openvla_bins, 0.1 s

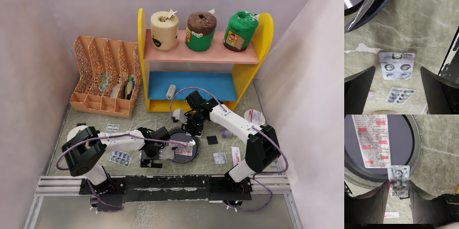R 103 85 942, -37 44 82, 14 -84 52, 35. L -122 222 948, 10 54 84, -4 84 -53, 84. Camera 944, 4 -52 -85

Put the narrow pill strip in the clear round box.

126 128 128 128 128 128 68 128 128 128 128 128 128 236
